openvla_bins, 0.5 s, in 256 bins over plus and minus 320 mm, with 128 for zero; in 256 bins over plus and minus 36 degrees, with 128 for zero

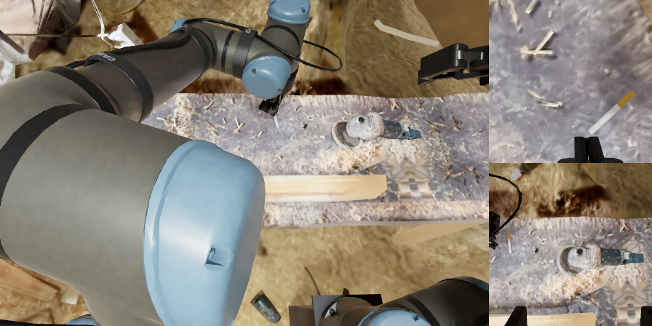R 307 -126 433, 0 -4 100, 100 1 0, 87. L 79 -144 796, -1 42 91, 54 -76 36, 7. Camera 752, 1 -42 -91

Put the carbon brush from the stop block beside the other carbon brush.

128 128 128 128 128 128 254 158 126 149 128 128 128 1
